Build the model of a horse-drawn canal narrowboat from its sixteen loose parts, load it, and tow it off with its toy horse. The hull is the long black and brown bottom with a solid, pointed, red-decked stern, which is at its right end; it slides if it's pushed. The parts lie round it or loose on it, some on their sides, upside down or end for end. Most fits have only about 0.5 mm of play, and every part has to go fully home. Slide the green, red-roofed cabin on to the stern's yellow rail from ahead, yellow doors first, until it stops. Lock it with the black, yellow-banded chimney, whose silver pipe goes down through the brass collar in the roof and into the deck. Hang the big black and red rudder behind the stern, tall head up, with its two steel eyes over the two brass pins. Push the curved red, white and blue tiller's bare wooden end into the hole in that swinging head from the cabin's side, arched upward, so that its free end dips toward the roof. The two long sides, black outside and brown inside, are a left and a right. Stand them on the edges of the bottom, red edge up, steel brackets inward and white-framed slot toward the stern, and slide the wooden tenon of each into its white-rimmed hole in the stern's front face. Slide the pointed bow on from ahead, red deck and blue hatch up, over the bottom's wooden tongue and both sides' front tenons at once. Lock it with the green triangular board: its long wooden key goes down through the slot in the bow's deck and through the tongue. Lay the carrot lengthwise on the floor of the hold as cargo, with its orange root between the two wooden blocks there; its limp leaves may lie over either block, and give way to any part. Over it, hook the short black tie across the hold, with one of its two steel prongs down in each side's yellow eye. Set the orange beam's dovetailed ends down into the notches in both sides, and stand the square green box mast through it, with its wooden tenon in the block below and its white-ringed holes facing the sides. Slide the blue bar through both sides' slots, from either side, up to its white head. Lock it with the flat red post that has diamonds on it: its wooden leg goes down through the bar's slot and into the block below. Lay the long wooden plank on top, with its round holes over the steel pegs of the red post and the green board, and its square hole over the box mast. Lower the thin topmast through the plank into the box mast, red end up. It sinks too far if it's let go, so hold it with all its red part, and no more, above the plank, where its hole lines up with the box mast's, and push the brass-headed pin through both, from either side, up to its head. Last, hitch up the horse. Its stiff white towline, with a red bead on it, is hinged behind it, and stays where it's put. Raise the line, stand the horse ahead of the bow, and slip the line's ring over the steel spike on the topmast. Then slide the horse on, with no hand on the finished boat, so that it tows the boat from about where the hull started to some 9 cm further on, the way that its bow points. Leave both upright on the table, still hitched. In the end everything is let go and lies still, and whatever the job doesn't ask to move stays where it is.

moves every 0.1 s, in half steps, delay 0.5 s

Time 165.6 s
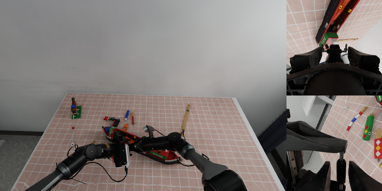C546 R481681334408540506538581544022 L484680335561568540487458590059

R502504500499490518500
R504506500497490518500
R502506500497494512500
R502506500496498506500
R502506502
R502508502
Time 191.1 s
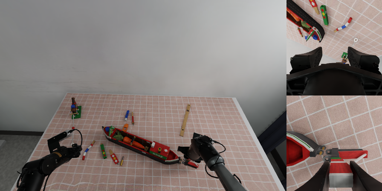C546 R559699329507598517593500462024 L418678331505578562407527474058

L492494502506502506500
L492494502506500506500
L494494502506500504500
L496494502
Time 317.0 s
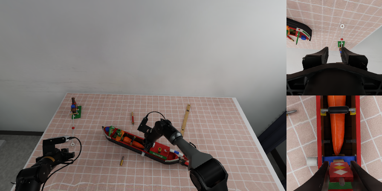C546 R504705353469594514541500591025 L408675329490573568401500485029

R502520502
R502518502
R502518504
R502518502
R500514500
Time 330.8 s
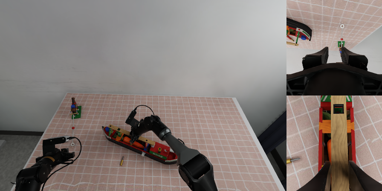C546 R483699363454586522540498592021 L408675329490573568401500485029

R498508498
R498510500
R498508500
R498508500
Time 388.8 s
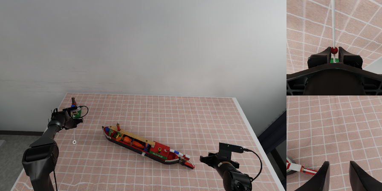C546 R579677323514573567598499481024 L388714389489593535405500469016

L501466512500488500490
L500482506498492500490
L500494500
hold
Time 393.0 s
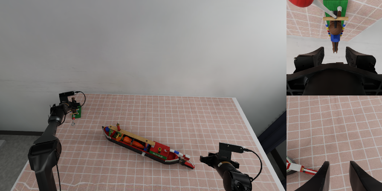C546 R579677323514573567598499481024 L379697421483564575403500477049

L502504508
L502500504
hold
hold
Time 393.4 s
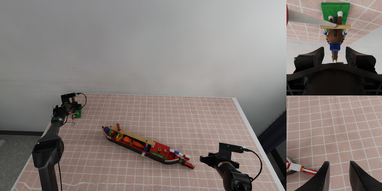C546 R579677323514573567598499481024 L378705425483565574403501476049

hold
hold
hold
hold
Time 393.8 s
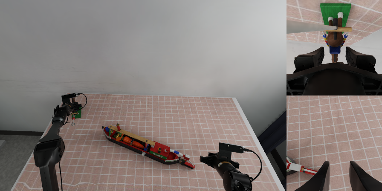C546 R579677323514573567598499481024 L378707426482564575403501476049

L500500500500500502460
L500500500500500502460
L502502500500500500465
L502502500500500500477
L502502500500500500477
L502502500500500500477
L502486500
L502470498
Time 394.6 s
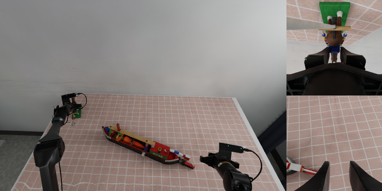C546 R579677323514573567598499481024 L378706426482564575403501476024

L504452498
L504434498
L504436500
L502442502
L498444506510500502490
L498444508510500502490
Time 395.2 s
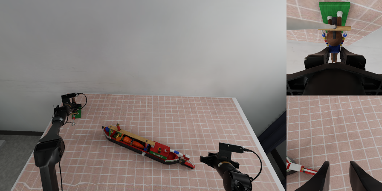C546 R579677323514573567598499481024 L378706426482565574403501476024

L498444508510500502490
L498444508510500502490
L498450506510500502490
L498460504508500502490
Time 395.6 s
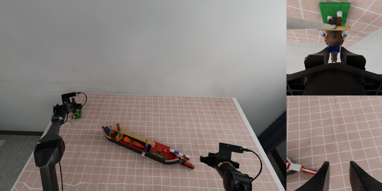C546 R579677323514573567598499481024 L378706424483568571403500476024

L498472504506500502490
L498486502
hold
hold
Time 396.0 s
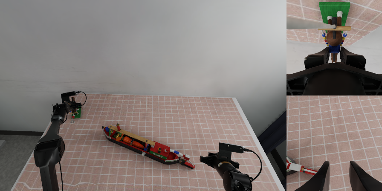C546 R579677323514573567598499481024 L378703425483567572403500476024

hold
R479488527500492504500 L536496492496492494490
R457476554502484510500 L571492484489484489490
R432460579507478514500 L608494463483468485490
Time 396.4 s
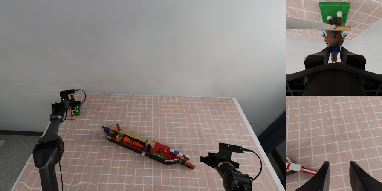C546 R579677323514573567598499481024 L378698426482565574403501476024

R416460592505474516500 L629502442479456485490
R401460599505472518500 L622512416482442493490
R391460601507472520500 L605520397486430501490
R382464594507472520500 L575520386499426512490
R376466590505472520500 L550516383507426522490
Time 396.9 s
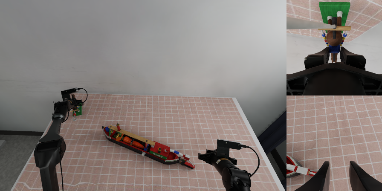C546 R575674327509573568599502486024 L384697424480567571405504470024

R370474580503474520500 L522526415509446524490
R366478575503474518500 L497538444507462522490
R361484565503474518500 L480530469503478516490
R359488559503474518500 L473520479499486514490
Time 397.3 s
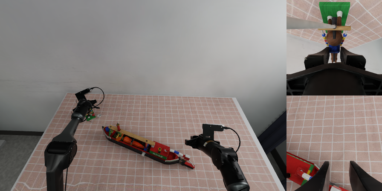C546 R559670342490573568599512502024 L407696413464573558418504444024

R354492549501474518500 L475516483495490512490
R352494541501474518500 L477516483493492512490
R349498529499476518500 L477516485493494512490
R349500521499476516500 L477516485493494512490
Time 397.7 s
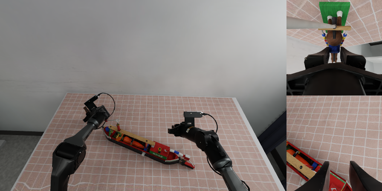C546 R537667355472571565596522518024 L416698401445566551434504425024

R358504513499478516500 L481514487493494510490
R370506508499480514500 L488510491494496506490
R384506502499482514500 L494506494
R394504499501484512500 L498502498
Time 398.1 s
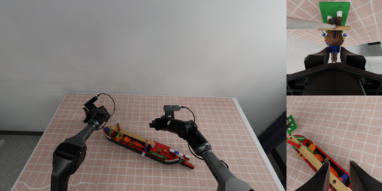C546 R512667362456569558590532531024 L415699401444565551436505424024

R432500499502490508500
R466494504504496504500
R488492507
R494490510
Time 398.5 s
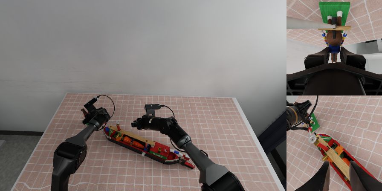C546 R489670363444566549582539541024 L413700399440564548437500422024

R496490510
R496492510
R498494508
R500498504
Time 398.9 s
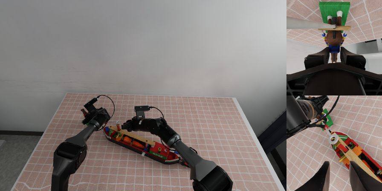C546 R478672361439565544578543545024 L413700399440564548437499422024

hold
hold
hold
L494500498502498498490
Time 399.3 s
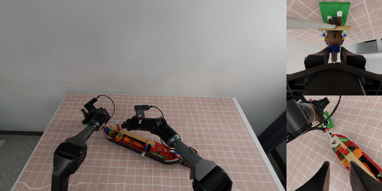C546 R478671362438564546578543545024 L413700399440564548437499422024

L490498498502496496490
L490498498
L492494500
L496494500
L500494500
L500494502
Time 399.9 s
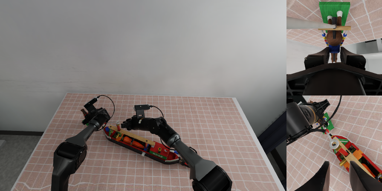C546 R478670363438564546578543545024 L413701399439564548437499422024

L500494502
L500494502
L500494502
L500494502
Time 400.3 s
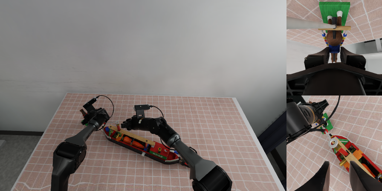C546 R478670363438564546578543545024 L412701399439564547438499422024

L502494502
L502494502
L502496502
hold
hold
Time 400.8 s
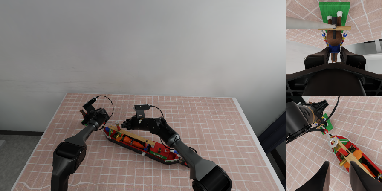C546 R478670363438564546578543545024 L411701398439564547439499421024

hold
L502506502
L504512502502500502490
L504518502
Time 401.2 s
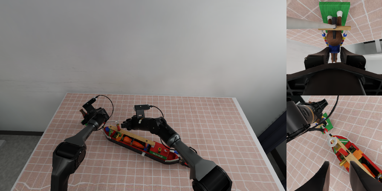C546 R478670363438564546578543545024 L411701399440564547439500421024

L502524500
L502522498
L502526498496502504490
L502530498494502504490
L502534500494502504490
L502536498494502504490
L500532498494502504490
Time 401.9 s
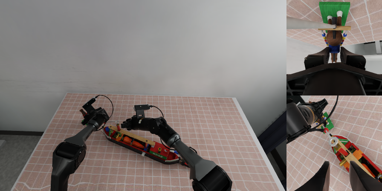C546 R478670363438564546578543546024 L411701399440564548440503420024

L500526498494502504490
L500522498494502504490
L500520496494502504490
L500520496494502504490
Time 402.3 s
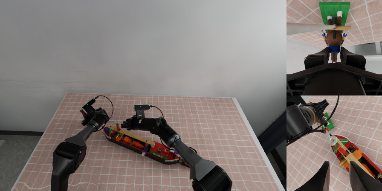C546 R478670363438564546578543545024 L411703399440563548440504420024

L500520496494502504490
L500518498496502504490
L502512498
L502506500
hold
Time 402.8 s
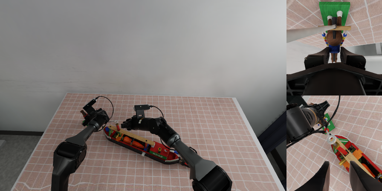C546 R478671363438564546578543545024 L412704399440564548440504420024

hold
hold
L506498496
L510494492
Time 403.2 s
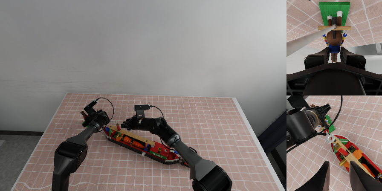C546 R478671363438564546578543545024 L411706399439563548439501421024

L513492489500498498490
L515490487
L517488485
L515488483500496496490
L511486485
L507486490
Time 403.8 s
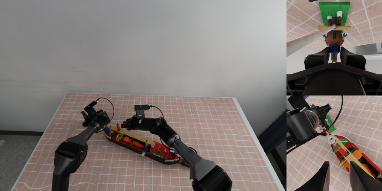C546 R478671363438564546578543545024 L412706399439563548438501421024

L502486492
L498486492
L496486494
L498486494
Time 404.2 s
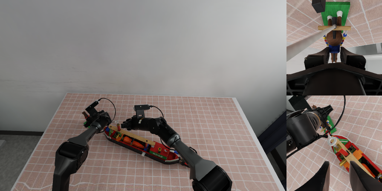C546 R478671363438564546578543545024 L414706398439563548438500421024

L498488494
L498490498
L498492500
hold
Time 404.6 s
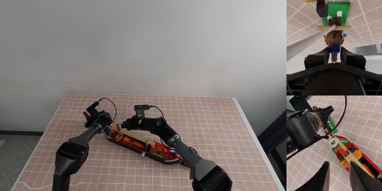C546 R478671363438564546578543545024 L415706397440564548438501421024

hold
hold
hold
L500504502500502502490
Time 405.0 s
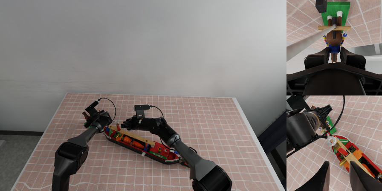C546 R478671363438564546578543545024 L415705396439564547440501420024

L500508504502502504490
L500512502
L500516504
L502514504
L504512504
L504512504
L504512504
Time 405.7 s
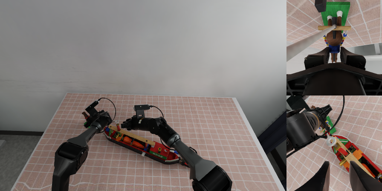C546 R478671363438564546578543545024 L415705396439564547440501420024

L504512504
L504512504
L502512504
L500510502
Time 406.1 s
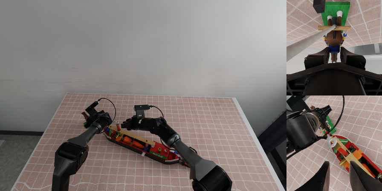C546 R478671363438564546578543545024 L415705396438563548440502420024

L500508500
hold
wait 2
L498492498498500498490
L496482498
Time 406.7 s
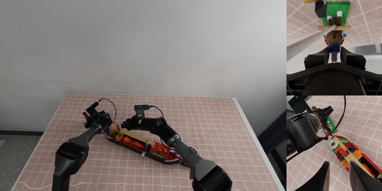C546 R478671363438564546578543545024 L415706397439563548439502421024

L496484498
L500484498
L500484498
L498484498
L498484498
L498484498
L498486500
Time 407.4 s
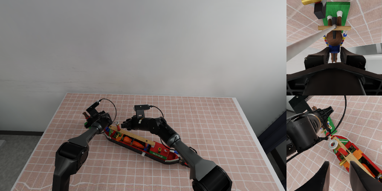C546 R478671363438564546578543545024 L415706397439563548438501421024

L498486500
L496488500
L496494500
hold
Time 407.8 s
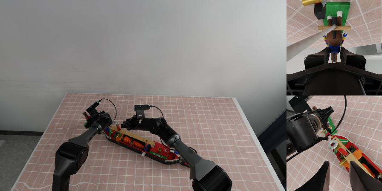C546 R478671363438564546578543545024 L415706396440564548438500421024

hold
hold
hold
L500504502500498498490
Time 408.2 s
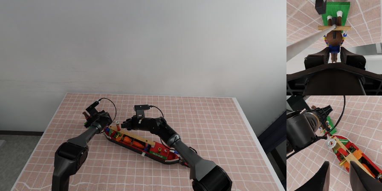C546 R478671363438564546578543545024 L416704396440564548438501421024

L500508504
L500514502
L498522500498500502490
L498522500
L498522500
L500520500
L500518500
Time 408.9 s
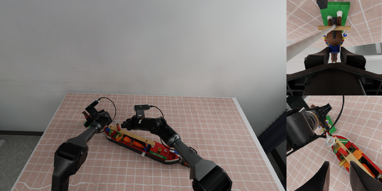C546 R478671363438564546578543545024 L415703397440564548439502421024

L500518498
L500514498
L502510500
L502506500
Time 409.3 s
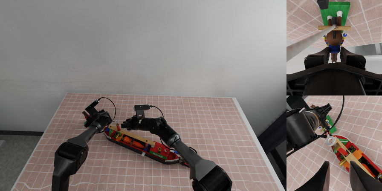C546 R478671363438564546578543545024 L415704397440563548439503420024

hold
hold
hold
hold
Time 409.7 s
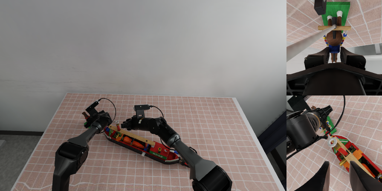C546 R478671363438564546578543545024 L415706397439563547439501420024

L500492500
L500482498500500498490
L500482498
L500484498
L500484500
L500484500
L500484500
L500484500
L500486500
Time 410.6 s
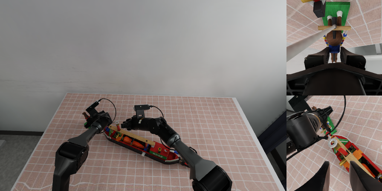C546 R478671363438564546578543545024 L415706397439564547439500421024

L498488500
L498492500
L498496500
hold
